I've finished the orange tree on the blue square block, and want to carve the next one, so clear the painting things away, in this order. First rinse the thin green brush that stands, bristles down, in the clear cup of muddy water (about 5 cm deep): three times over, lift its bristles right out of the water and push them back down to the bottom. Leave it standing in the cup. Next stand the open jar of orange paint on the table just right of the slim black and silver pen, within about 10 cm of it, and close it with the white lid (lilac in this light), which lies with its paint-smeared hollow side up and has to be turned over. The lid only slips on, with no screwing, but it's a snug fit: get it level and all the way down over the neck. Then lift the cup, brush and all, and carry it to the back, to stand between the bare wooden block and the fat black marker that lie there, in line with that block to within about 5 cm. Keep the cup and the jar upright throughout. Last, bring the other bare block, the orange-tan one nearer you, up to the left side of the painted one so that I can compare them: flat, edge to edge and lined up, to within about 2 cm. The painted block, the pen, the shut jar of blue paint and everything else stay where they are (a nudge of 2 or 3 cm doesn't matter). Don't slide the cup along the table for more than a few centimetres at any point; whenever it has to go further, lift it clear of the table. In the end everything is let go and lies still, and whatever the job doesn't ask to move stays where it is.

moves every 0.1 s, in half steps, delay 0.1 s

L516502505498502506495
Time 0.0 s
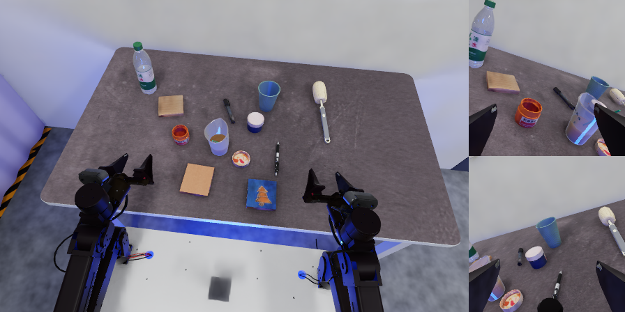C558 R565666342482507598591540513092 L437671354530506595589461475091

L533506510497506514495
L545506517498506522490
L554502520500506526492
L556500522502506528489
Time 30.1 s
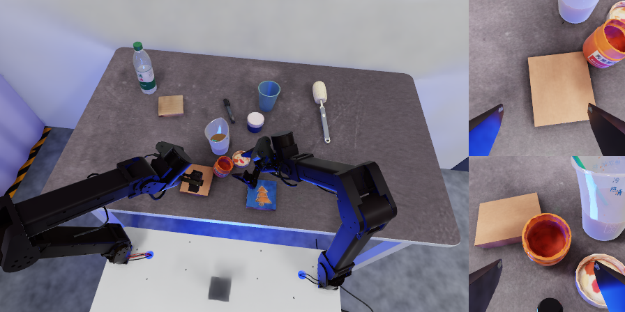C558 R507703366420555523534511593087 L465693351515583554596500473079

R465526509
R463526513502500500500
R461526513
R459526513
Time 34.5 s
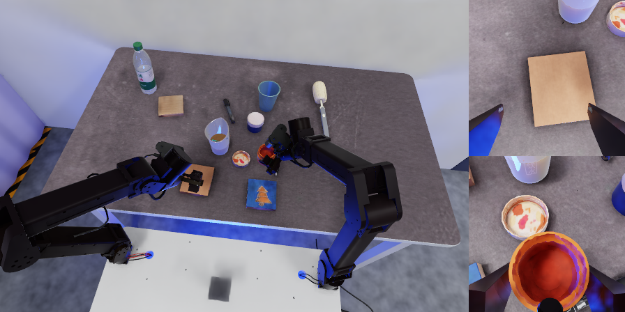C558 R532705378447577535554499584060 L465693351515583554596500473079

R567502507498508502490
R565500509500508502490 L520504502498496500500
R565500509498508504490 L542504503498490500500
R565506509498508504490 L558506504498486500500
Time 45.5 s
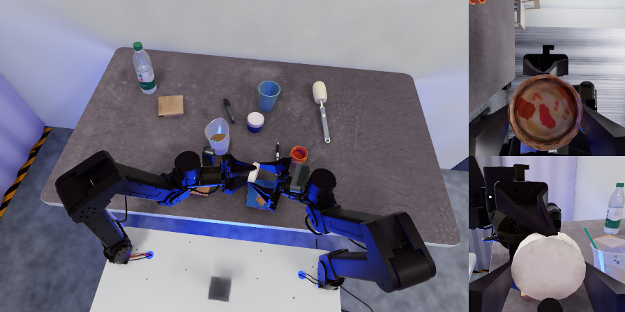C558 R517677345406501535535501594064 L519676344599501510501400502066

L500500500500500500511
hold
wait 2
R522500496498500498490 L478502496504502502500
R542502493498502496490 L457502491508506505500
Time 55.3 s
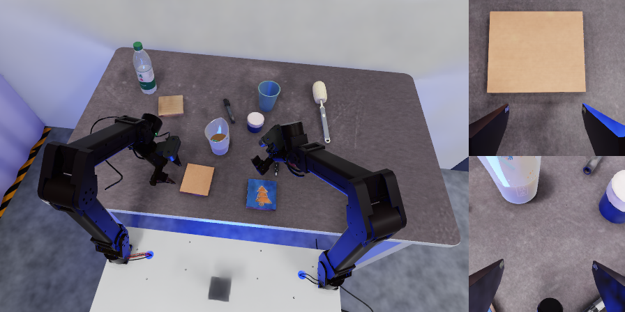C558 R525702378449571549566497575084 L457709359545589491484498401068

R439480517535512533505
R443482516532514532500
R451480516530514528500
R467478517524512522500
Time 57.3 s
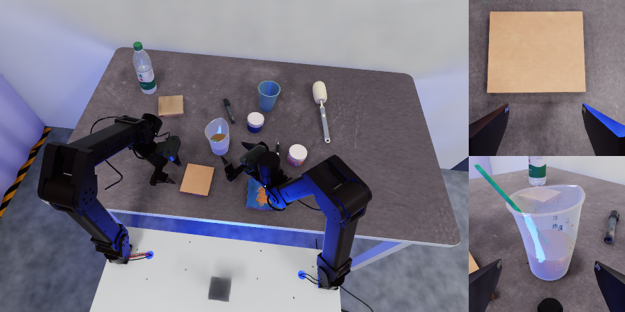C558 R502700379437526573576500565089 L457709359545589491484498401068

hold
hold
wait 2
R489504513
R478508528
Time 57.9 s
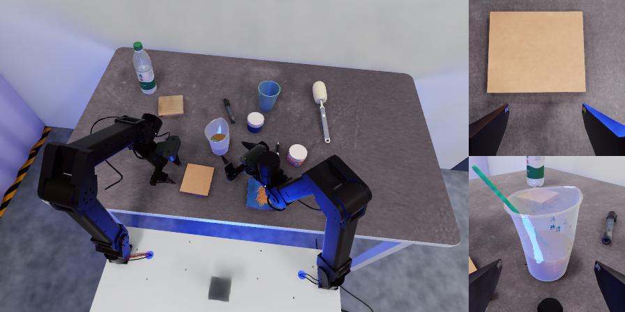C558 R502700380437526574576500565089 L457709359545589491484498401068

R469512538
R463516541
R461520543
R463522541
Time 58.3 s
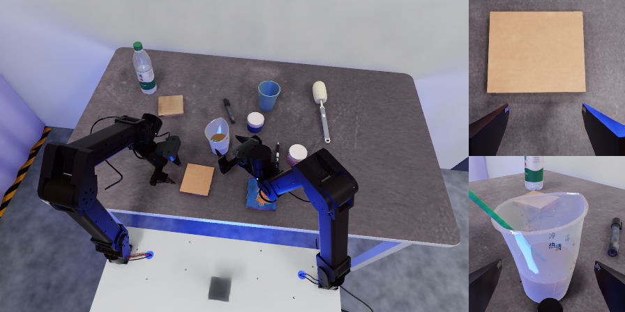C558 R496701388437524574576500565089 L457709359545589491484498401068

R469520536
R474518530
R485514515498500498460
R494510502498500498460
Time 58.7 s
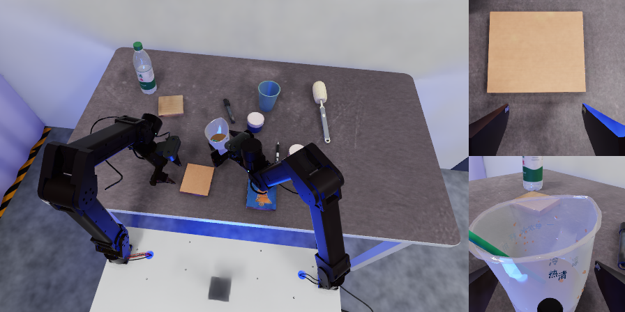C558 R491704394437525574576500565089 L457709359545589491484498401068

R498508500498500498460
R500508500498500498460
R500508500498500498460
R500486500
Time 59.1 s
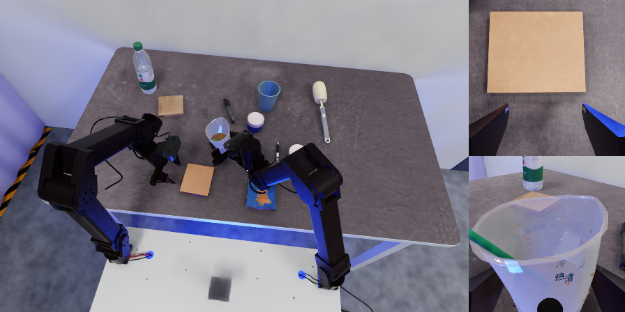C558 R490704395437525574576500565076 L457709359545589491484498401068

R500464500
R500448500
R496436502
R496454502506500504490
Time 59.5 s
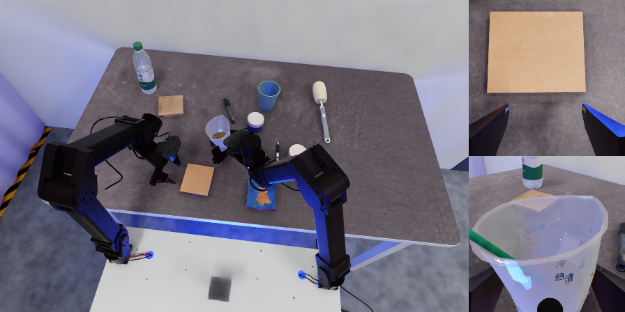C558 R491700395438528573576500565076 L457709359545589491484498401068

R496476502
R496486502
R496486502
R496484502
R496484502
R498486502
R498486502
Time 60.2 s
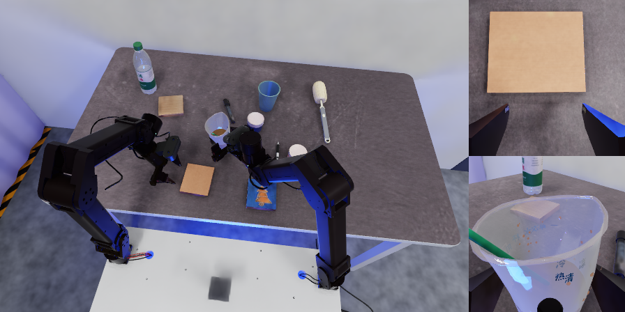C558 R490697395438527574577500564076 L457709359545589491484498401068

R498490502
R498494502
hold
hold
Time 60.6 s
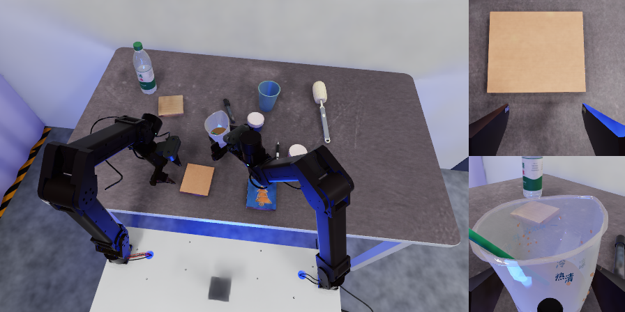C558 R490695395438526574577500564076 L457709359545589491484498401068

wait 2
R493498519
R487498537500502500490
R482504554498506498490
R480514560496506496490
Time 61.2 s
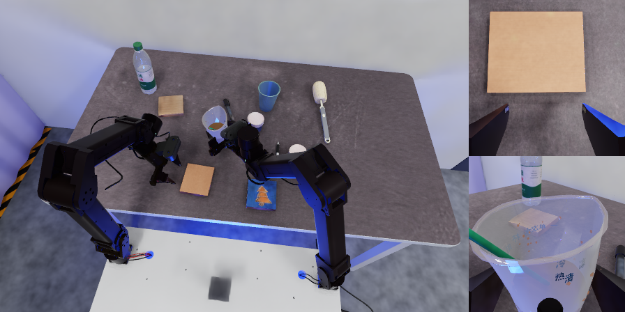C558 R487693400438523575577499564076 L457709359545589491484498401068

R481514564494508498490
R483514563494508498490
R483514563496508498490
R481514564496506498490
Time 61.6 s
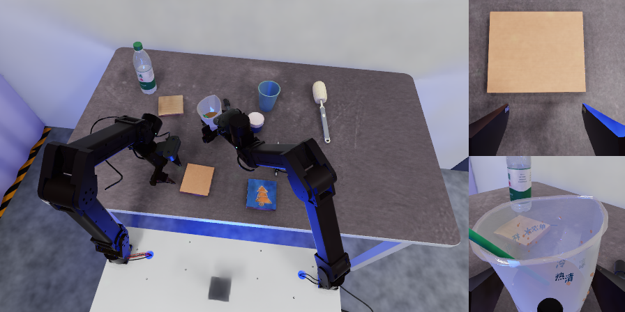C558 R482693412441524577579499561076 L457709359545589491484498401068

R481514564494506498490
R483514563494508498490
R483516563494508498490
R483518563494508498490
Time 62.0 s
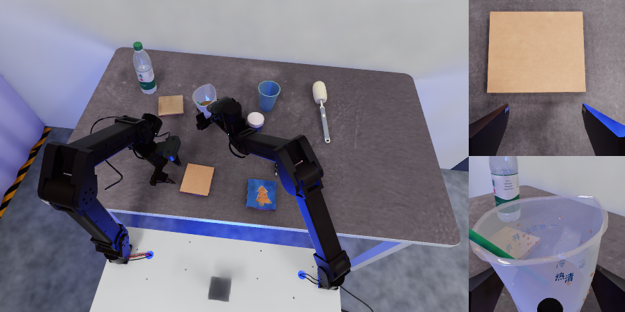C558 R477693425444524579581499558076 L457709359545589491484498401068

R483528561494508498490
R484536559494508496490
R491552541494506496490
R498562524494504496490
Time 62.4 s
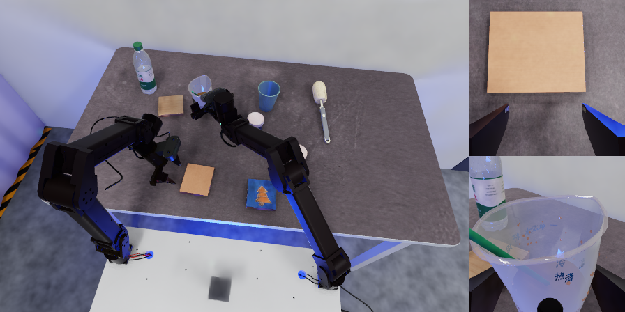C558 R473695437447524581584499555076 L457709359545589491484498401068

R501558512494502498490
R502548506
R504526504498502500516
R502510504500502502516
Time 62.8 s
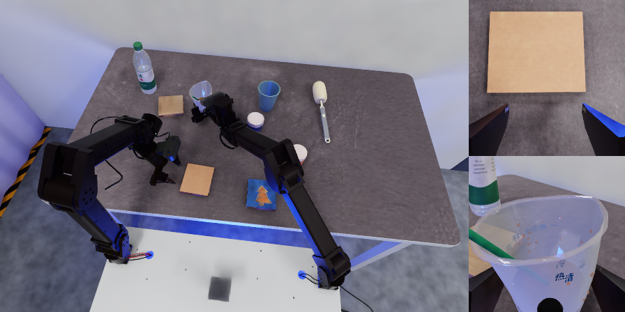C558 R473704439448526581584499554077 L457709359545589491484498401068

R502510502498502502513
R504520500
R504526500494500496500
R504526500494500496500
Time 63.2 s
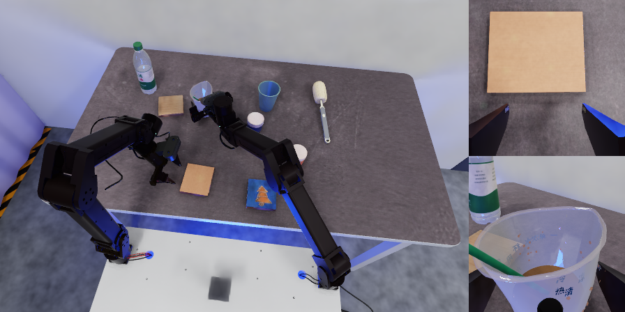C558 R473701439448523582584499554090 L457709359545589491484498401068

R504524498494500496500
R504518498
R502512500
R511502483
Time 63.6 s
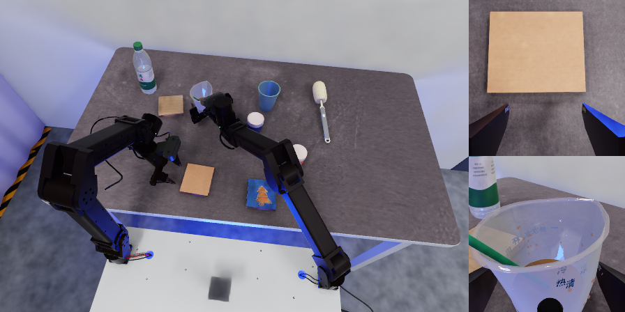C558 R473704439448525582584499554090 L457709359545589491484498401068

R522494468
R527472458
R529456454506500506500
R531454454506500504500
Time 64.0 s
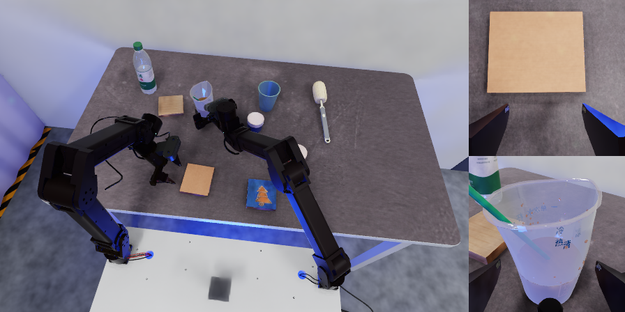C558 R477705433449529581584499554090 L457709359545589491484498401068

R529456458
R516466475
R516460475
R522456466
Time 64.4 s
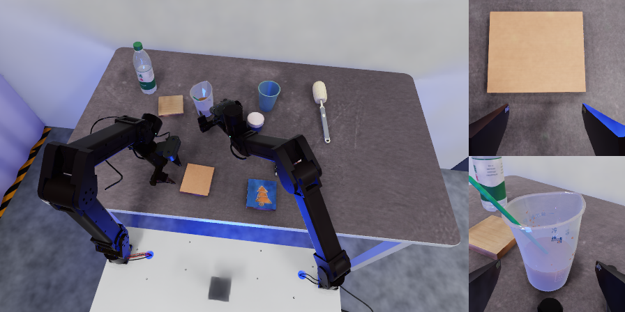C558 R482699426448527581584499554090 L457709359545589491484498401068

R522450468
R518452473
R511474483
R504488496
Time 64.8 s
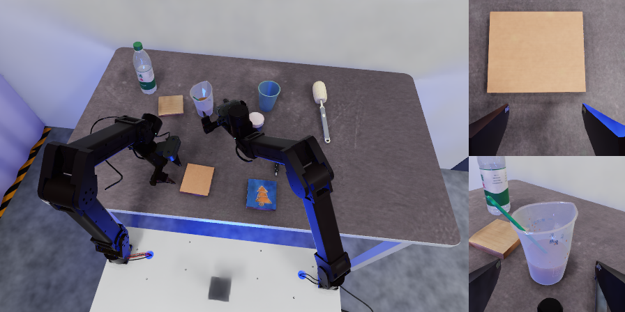C558 R486692419448527581584499554090 L457709359545589491484498401068

R500494500
R500494498
R500494498
R500494500
R500494500
R500494500
R500494500
hold
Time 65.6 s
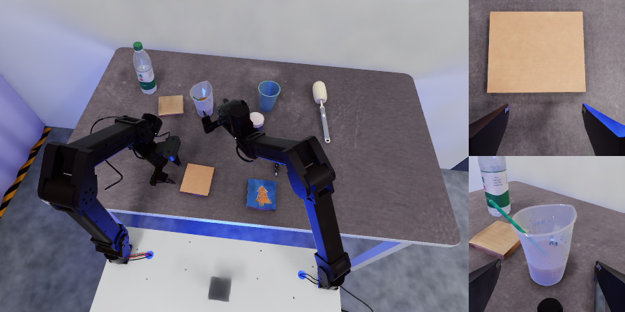C558 R486691419448526581584499554090 L457709359545589491484498401068

hold
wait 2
L502522506
L507544514
L517546513
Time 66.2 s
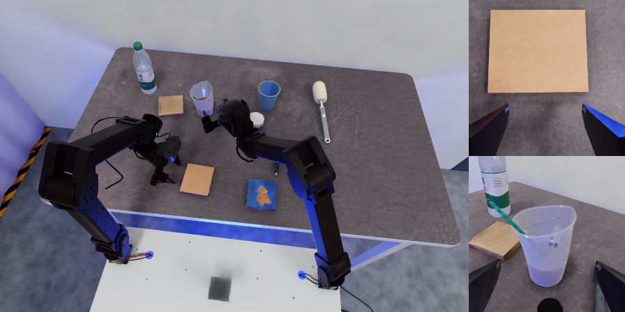C558 R486690419448526582584499554090 L457711359545589491484498401068

L529534510
L535518507500514500500
L535508507500526502500
L530508502498534504500
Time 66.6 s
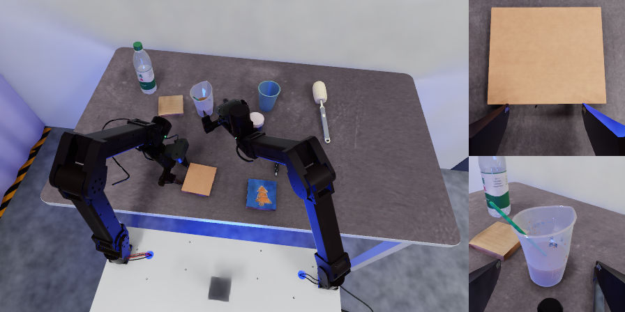C558 R486690419448526582584499554090 L463716362545589490479500402068

L528510496498538504500
L531510486498528504500
L534510475496516504500
L538510471496506506500
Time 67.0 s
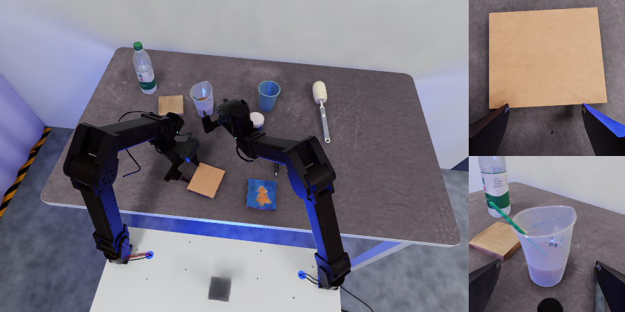C558 R486690419448526582584499554090 L470715363543588482461501408068

L540510473496502506500
L540512473496498506500
L540512473496498504500
L532512474498486504500
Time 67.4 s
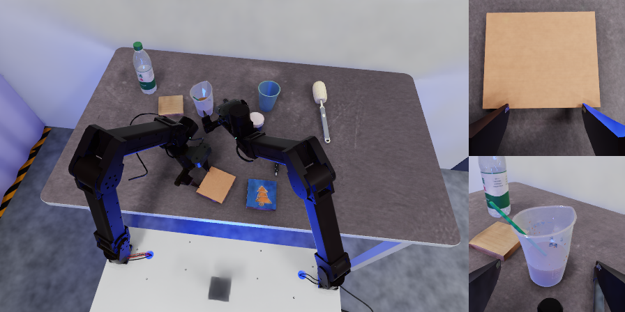C558 R486690419448526582584499554090 L479715358542588480458500409068

L526510472498476506500
L522510474498468506500
L522512478498462506500
L523512482500460506500
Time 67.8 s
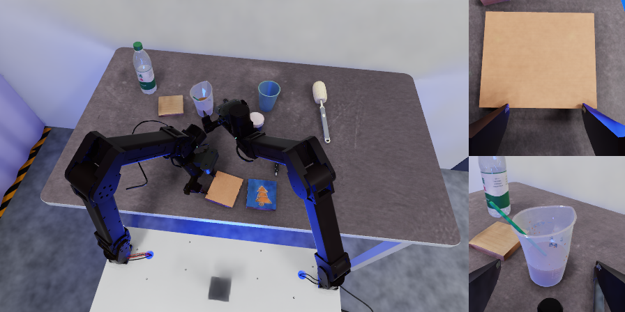C558 R486690419448526582584499554090 L485715352545588485471499404068

L523512484500462506500
L523512492500474506500
L524512500500486506500
L498500506502494506500
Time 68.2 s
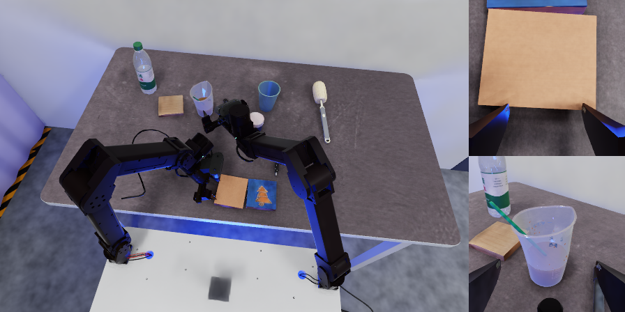C558 R486690419448526582584499554090 L491715348546588492489497401068

L472488506502496506500
L464452507502498504508
L470424506502500502508
L474412504502502502515
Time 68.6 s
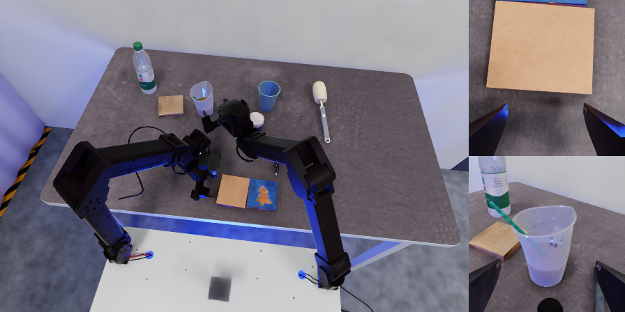C558 R486690419448526582584499554090 L488709350545589494491498400073

L474414498500502502511
L480434496498500502510
L486452497498500502505
L492478499
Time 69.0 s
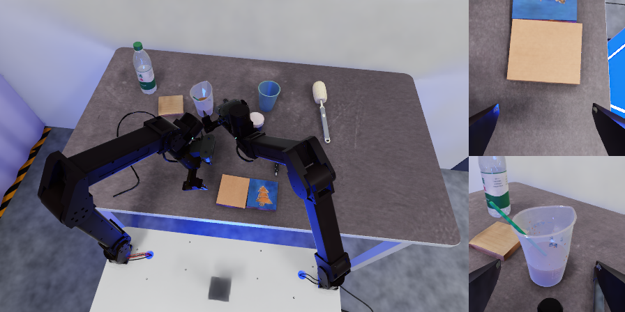C558 R486690419448526582584499554090 L484694350544589495491498400088

L496492500
hold
hold
hold
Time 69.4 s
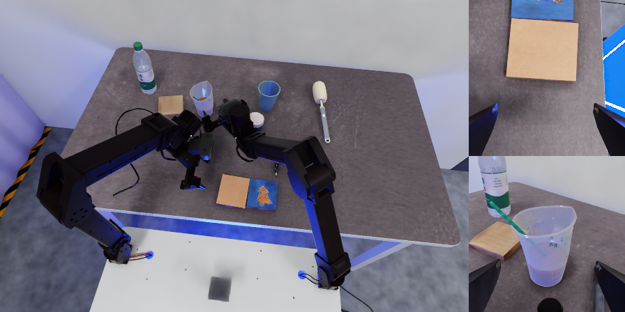C558 R486690419448526582584499554090 L483692350544590494491497400089

hold
hold
hold
hold
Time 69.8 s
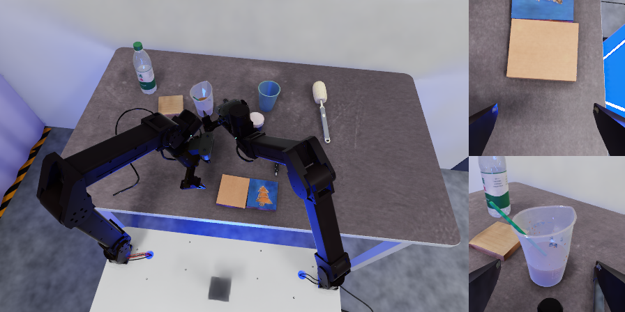C558 R486690419448526582584499554090 L483692350544590494491498400089

hold
hold
hold
hold
